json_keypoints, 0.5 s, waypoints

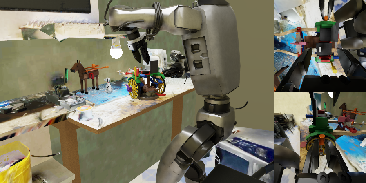R 202 -52 86, 27 95 -14, 96 -28 -1, 11. L 239 43 154, -14 -36 -92, -96 28 4, 56. Camera -363 749 302, 64 -71 -29, -74 -67 0
{"right": {"points": [168.9, -166.2, 103.1, 186.7, -47.7, 86.4, 216.6, -56.3, 86.0]}, "left": {"points": [255.4, 86.4, 265.1, 202.0, 54.0, 155.7, 275.3, 32.7, 152.9]}}

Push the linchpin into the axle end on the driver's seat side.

{"right": {"points": [170.1, -164.6, 98.7, 193.0, -47.8, 80.7, 212.2, -53.3, 80.4]}, "left": {"points": [255.3, 86.4, 265.0, 201.3, 54.2, 155.7, 275.6, 32.6, 152.8]}}
